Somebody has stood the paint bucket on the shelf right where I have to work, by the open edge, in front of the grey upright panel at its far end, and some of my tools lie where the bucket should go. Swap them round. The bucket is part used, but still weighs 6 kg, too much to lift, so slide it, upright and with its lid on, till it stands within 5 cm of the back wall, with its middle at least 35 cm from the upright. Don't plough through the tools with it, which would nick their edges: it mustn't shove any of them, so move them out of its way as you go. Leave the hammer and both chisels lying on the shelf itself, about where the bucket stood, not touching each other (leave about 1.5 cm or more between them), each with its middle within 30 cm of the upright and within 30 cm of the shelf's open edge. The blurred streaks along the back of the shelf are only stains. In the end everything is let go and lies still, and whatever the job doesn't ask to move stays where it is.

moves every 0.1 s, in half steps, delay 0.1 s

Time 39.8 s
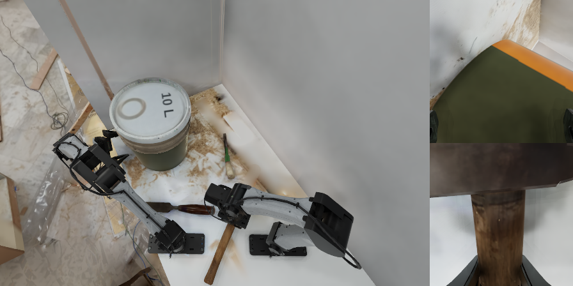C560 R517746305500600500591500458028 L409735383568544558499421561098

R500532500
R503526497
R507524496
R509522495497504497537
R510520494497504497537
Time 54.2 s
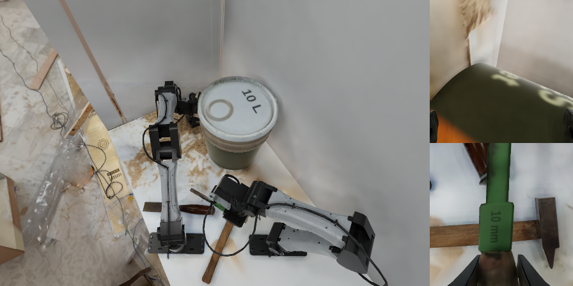C560 R514727307480597511549500587027 L498731418591541507536414536098

L503514482487502498500
L501514483489502496500
L502508487492502497500
L502508493493500498500
L500508497
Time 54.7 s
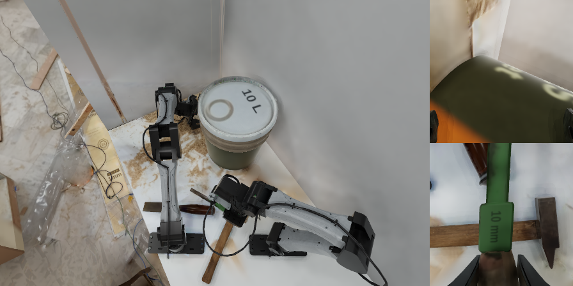C560 R514727307480597511549500587027 L498732416592540505535415538098

L500506500
L500504500
L500504500
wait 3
L502506490497500500500
L504508480494498500500
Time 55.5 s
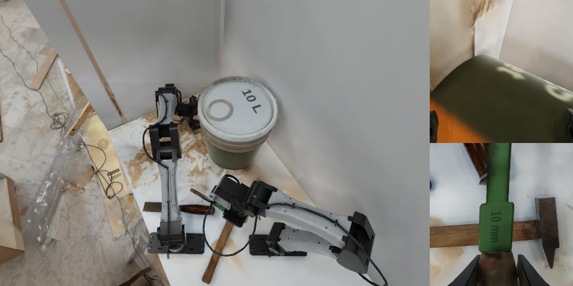C560 R514727307480597511549500587027 L498733415592539504535415540098

L507508472
L509482476501498501500
L500500500500500500500
L500500500
L499500508
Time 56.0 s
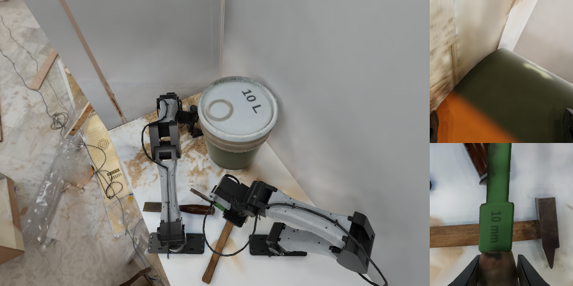C560 R514727307480597511549500587027 L498739411593538502532419549098

hold
hold
hold
L500488500504502502500
L500476503507502502500
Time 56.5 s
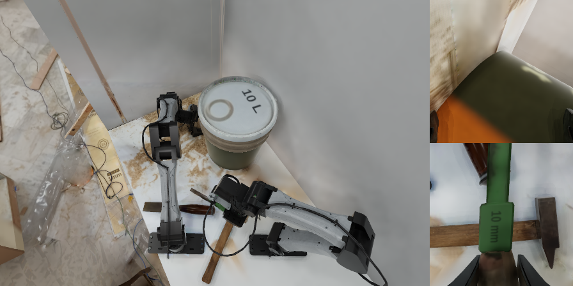C560 R514727307480597511549500587027 L498739411593538501532419549098

L498466504510502505500
L500458506512500505500
L498452504514500507500
L497444505517502507500
L497444505517502507500
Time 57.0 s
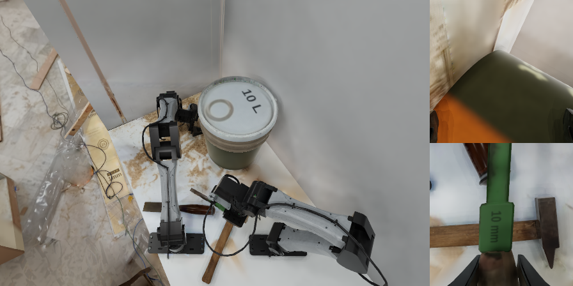C560 R514727307480597511549500587027 L498738411593538502532419548098

L497446505515502505500
L498452504514502507500
L497456503514500507500
L497458503514500507500
L499460501512500505500
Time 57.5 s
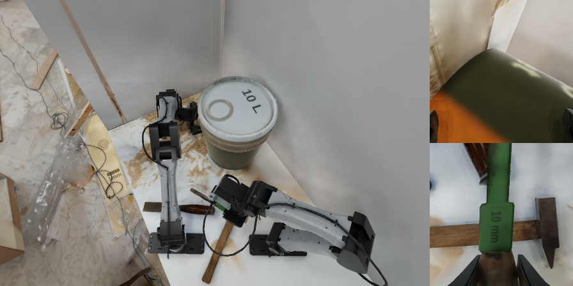C560 R514727307480597511549500587027 L498736412592538502533418547098

L498464504511500506500
L500480503507500505500
hold
L500510500
L501510499
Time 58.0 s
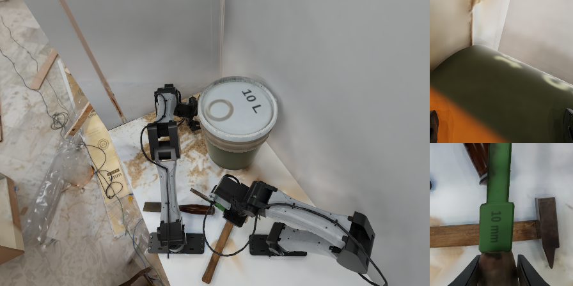C560 R514727307480597511549500587027 L498730412591540505535416541098

L501508499
L501508499
L501506499
L501506499
L500506500
L500504500
hold
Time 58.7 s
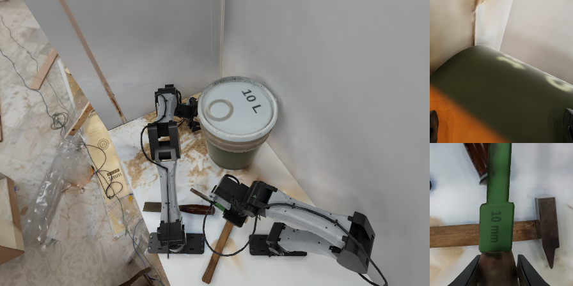C560 R514727307480597511549500587027 L498731412591541504535416542098

hold
L501502499497500497500
L502502496
L505502493
L508502491
L518494481492502494500
L528478475492504491500
L536464471489504488500
L543458462485506486500
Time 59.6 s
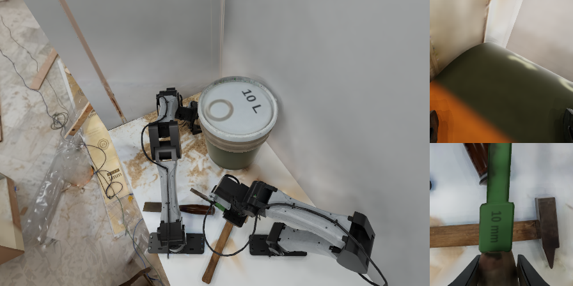C560 R514727307480597511549500587027 L499734410592539502534418547098

L551454452482510486500
L562448443477512483500
L571442432473512481500
L580438421467514478500
L582440414467514478500
